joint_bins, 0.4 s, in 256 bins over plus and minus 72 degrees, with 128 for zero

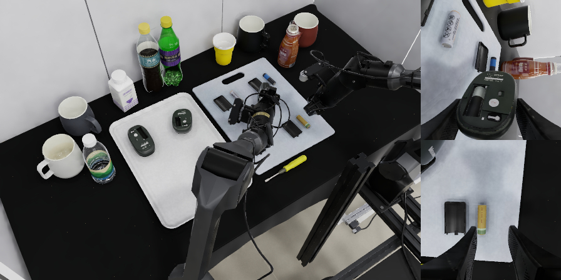R joints 15 71 -40 -7 45 18, 249 -249 81, 34 2 -94, 5 -100 0, 35. L joints -58 122 -74 -31 -22 -54, 350 -156 66, 64 -65 -41, 16 -41 90, 60. Camera -196 373 952, 48 -30 -83, -53 -85 0

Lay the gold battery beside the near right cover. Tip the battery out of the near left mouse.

128 128 128 128 128 128 92 129 128 128 132 129 60 49
